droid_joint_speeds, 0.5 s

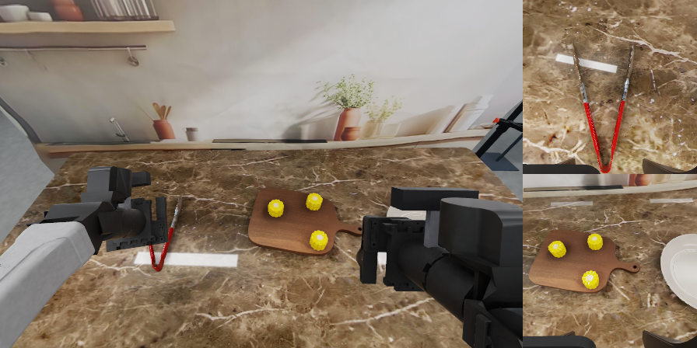R joints 0 72 72 -42 0 1, 333 -218 224, 74 0 -67, 0 -100 -1, 74. L joints 4 105 84 -38 -3 -5, 428 262 104, 52 9 -85, 18 -98 0, 74. Camera 160 -7 625, 69 0 -73, 0 -100 0

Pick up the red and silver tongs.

[0.00, 0.00, 0.00, 0.00, 0.00, 0.00, 0.00, 0.00, 0.02, 0.00, 0.02, 0.00, 0.00, 0.00]
